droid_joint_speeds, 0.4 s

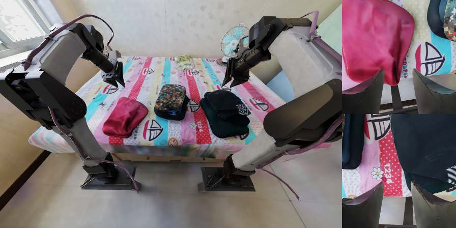R joints -6 94 110 -71 -6 3, 365 -299 301, 57 4 -82, -9 -99 -12, 40. L joints 5 106 120 -77 13 6, 395 282 276, 47 -18 -87, -10 -98 15, 41. Camera -86 -9 567, 67 1 -75, 1 -100 0

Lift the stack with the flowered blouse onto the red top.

[0.21, 0.16, -0.47, 0.76, -0.08, 0.56, 0.54, -0.20, 0.69, 0.38, 0.35, 0.28, -0.21, 0.54]
